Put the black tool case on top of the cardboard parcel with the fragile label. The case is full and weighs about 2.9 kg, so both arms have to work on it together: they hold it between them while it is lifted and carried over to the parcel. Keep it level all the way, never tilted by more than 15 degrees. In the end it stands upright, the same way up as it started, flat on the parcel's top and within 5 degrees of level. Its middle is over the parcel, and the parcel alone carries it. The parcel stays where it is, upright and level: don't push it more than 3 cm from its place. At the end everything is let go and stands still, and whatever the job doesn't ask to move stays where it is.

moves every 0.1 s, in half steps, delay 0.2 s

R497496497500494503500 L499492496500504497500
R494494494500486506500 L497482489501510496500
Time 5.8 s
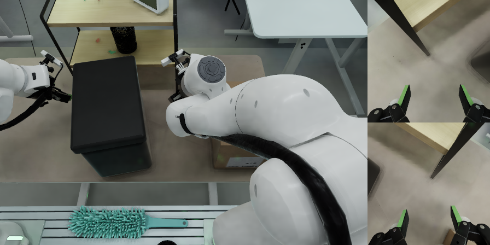C559 R501688392484585549579482558081e548574272 L389687392518586547584511447082e342575270

R490486487500478511500 L499470476503516492500
R489482483499474513500 L499466467503518489500
R483476475499470516500 L504464459504522487500
R482472473499468516500 L509464455504524487500
R477468469500468517500 L516464448503524486500
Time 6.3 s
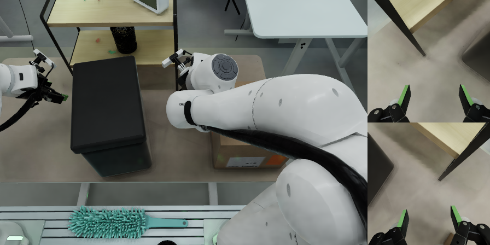C559 R498685390470584545569487571081e557575271 L389681387529584546578508438082e333576264

R476466467500468514500 L518464448503522486500
R473464465500468514500 L523466446504522487500
R475464466499468516500 L526468443504524487500
R473462467499468516500 L526470443504524487500
R473462467499468516500 L528470446506522486500
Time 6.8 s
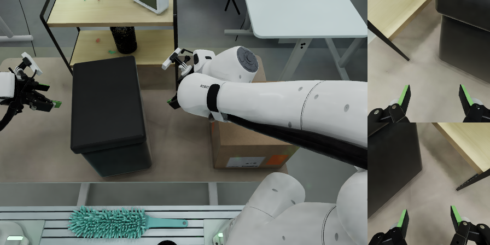C559 R492676381447579533546494588081e574578268 L394672374547578541563503423082e314582253

R472462466499468516500 L531474446504522487500
R473464467499468516500 L533478448503524486500
R473468470500470514500 L531480455503524486500
R476474476500472514500 L527484462504520487500
R484484484499482510500 L518490476503512492500
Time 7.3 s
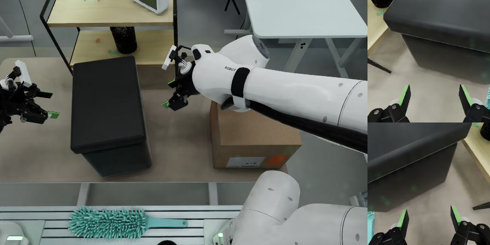C559 R484667372431571514518499598081e587584269 L402664360564570532546500411082e298592247

R487486490499482510500 L516492482503512494500
R484486487500480508500 L517492483504514493500
R486486489499482510500 L520492483501514490500
R492490494500488506500 L511494489501510493500
R490492493500488506500 L510498490501510496500e492504508
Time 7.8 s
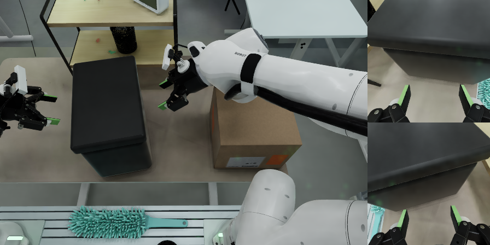C559 R480663367424564499499500600081e591586274 L407662354572564525534500406082e290598249

R487492493500486508500 L511496492503510494500e491504511
R489494494499484510500 L514494492503512492500
R494496497500490506500 L510496496501508493500
R494496500500490506500 L510496499500508494500
R492498497500486506500 L508498500503510494500
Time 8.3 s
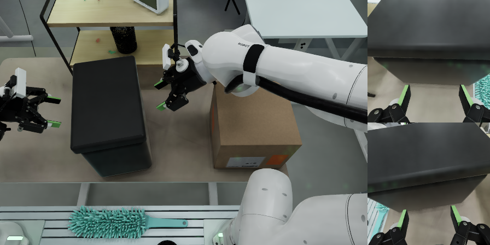C559 R477661365421560490487500599081e593587279 L410662352577560520525500403082e287600253

R494500500499490504500 L508498500501508496500
R499498504 L503498500
hold
hold
hold
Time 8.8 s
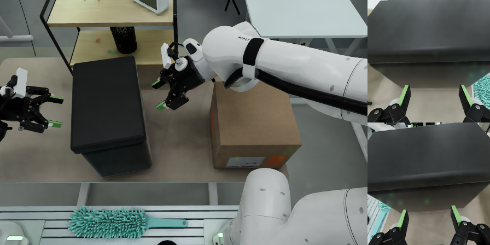C559 R476661365420558484480500598081e593588283 L411661352580558516520500402082e284601257

hold
R486502497 L516500501
R472504494 L528502506
R459506493 L542504511
R458504494 L545504514
R467502496 L535502510
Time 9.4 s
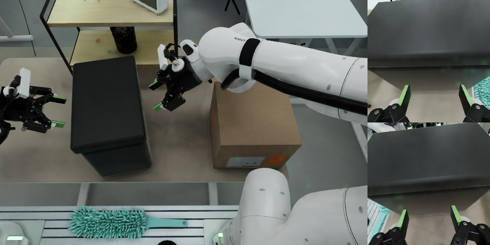C559 R473661364420558484480500598081e592587283 L415662352580558516520500402082e285600260

R475500497 L524500507
R483500500 L516500507
R486498500 L514500506
R490496501 L510496504
R493492501 L506492503
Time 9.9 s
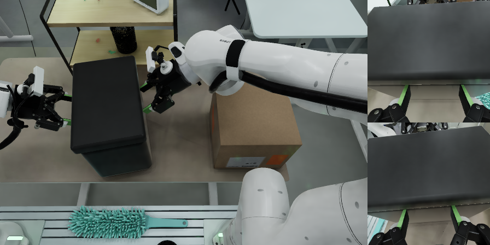C559 R466662362420558484480500598081e589586286 L422662354580558516520500402082e288596269

R496488501 L503490503
R496486501 L503492500
R497486500 L501490501
R500488500 L500490503e510492487
R497482500 L503484503e511490489
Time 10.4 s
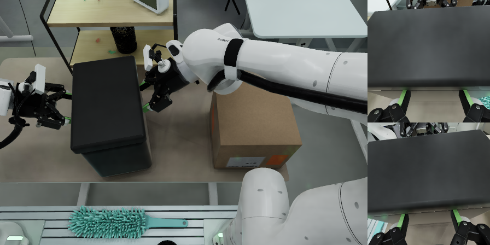C559 R465660362420558484480500598081e588586286 L423660354580558516520500402082e289595270

R494478500 L506480503
R492470500 L508472506
R489462500 L511464506
R487454501 L513454507
R486450500 L514450506
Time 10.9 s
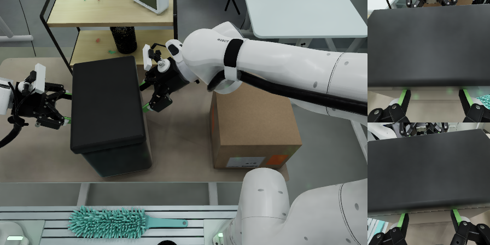C559 R465659362421559484480500598081e588585285 L423659354579559516520500402082e291594267

R486446497 L513448504
R484444496 L511444503
R484446496 L511444503
R484450496 L511446503
R484458496 L511456503
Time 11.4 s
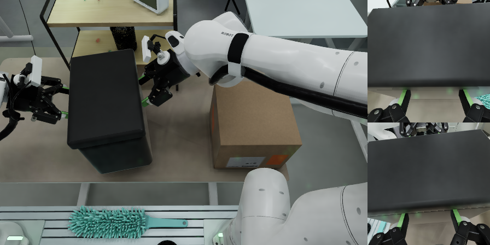C559 R465653363421559484480500598081e589585283 L423653354579559516520500402082e292593264

R484462496 L513462501
R484468496 L513468501
R484472496 L513472501
R484474496 L511472503
R484474496 L511474503
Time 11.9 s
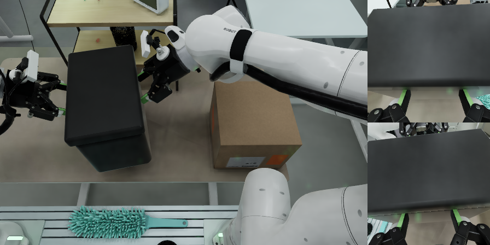C559 R465649363421559484480500598081e589585282 L423649354579559516520500402082e292593262

R484474496 L511474503
R484474496 L511474503
R484474496 L511474503
R484474496 L511474503
R484466496 L511466503
R484458496 L513458501
R487446496 L514444503
R489438494 L516438501
R494430494 L520428503
R497424494 L523422503
R506416494 L531414503
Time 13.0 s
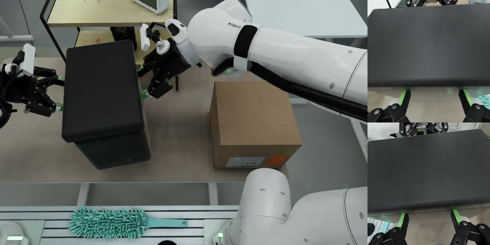C559 R466643363421559484480500598081e590586281 L424643354579559516520500402082e293593261

R511412494 L537414503
R521412493 L548414503
R528412492 L554414503
R535418493 L562416503
R538422493 L564420504
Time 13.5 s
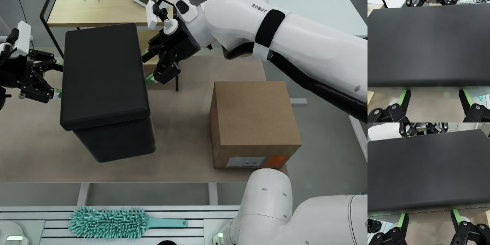C559 R472627363421559485480500598081e593587276 L430628354579559516520500402082e297590261

R540430492 L566426504
R542432489499502504500 L569430504501502496500
R545438489 L572434504
R547440490499504504500 L572436504501502496500
R547446490 L572442504501502493500
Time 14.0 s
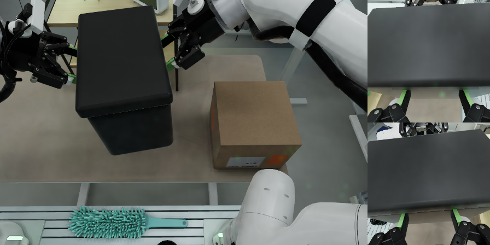C559 R486614362421559485482500598081e597590270 L444615354579560515519500402082e306584266

R547450490499504504500 L574444506501504493500
R548454492500504506500 L574448506501504493500
R548458492500504506500 L575452507
R547462490499504504500 L574456506501504496500
R545464492 L574458506
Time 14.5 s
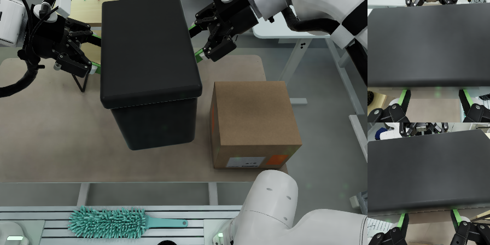C559 R502607361420559488485500599081e601594263 L460607355579560512515500401082e318579273

R545466494500504506500 L572460507500504494500
R544468493500504506500 L572462504501504493500
R542474492500504506500 L571466506501504493500
R542474492499504504500 L571468503500504494500
R541476493500504506500 L569470504500504494500
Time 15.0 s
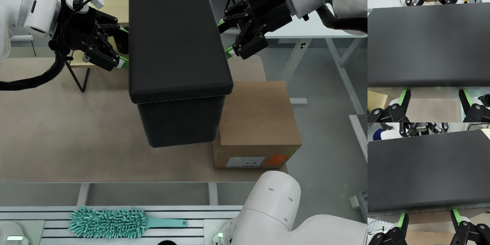C559 R518604360420559492489500599081e604598258 L476604356580560508511500401082e332576278

R540478494501504504500 L568470506503504494500
R538478496500504506500 L568472503501502493500
R537478494 L566470502501502493500
R535478496500502506500 L564472502501502493500
R534478497501504504500 L562470503503504494500
